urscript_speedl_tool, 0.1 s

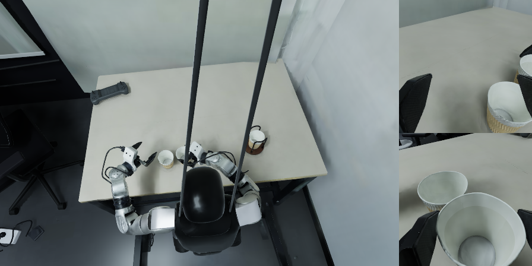R -92 949 433, -86 33 38, 41 1 91, 72. L -241 890 430, 56 20 80, 82 -1 -57, 82. Camera 1049, -2 87 49, 100 2 0

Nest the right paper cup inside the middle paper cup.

speedl(in_tool([0.036, 0.136, -0.175, -0.17, -0.01, 0.04]), a=5) # right
rq_move(43) # right
speedl(in_tool([0.000, 0.000, 0.000, 0.00, 0.00, 0.00]), a=5) # left
rq_move(1) # left
